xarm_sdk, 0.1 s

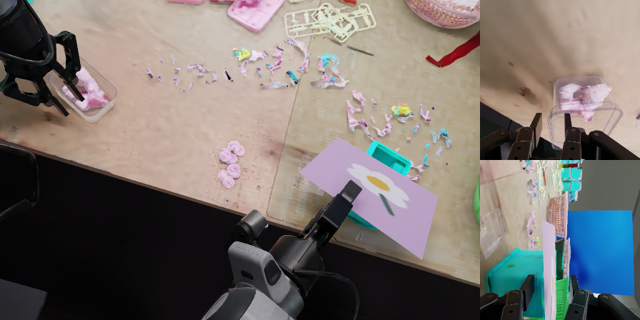R 316 -200 87, 91 -41 -7, 7 -3 100, 46. L 359 248 36, -21 -57 -80, 89 -45 9, 30. Camera -3 1 861, 39 -4 -92, 25 -96 15
right.set_servo_cartesian([316.1, -200.2, 87.1, 94.3, 0.3, 65.8])
right.set_gripper_position(444)
left.set_servo_cartesian([359.0, 248.4, 35.8, 173.8, 36.7, 59.1])
left.set_gripper_position(286)

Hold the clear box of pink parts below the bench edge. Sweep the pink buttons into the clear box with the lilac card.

right.set_servo_cartesian([316.1, -200.2, 87.1, 94.2, 0.3, 65.9])
right.set_gripper_position(438)
left.set_servo_cartesian([359.2, 248.4, 38.8, 173.6, 36.8, 59.2])
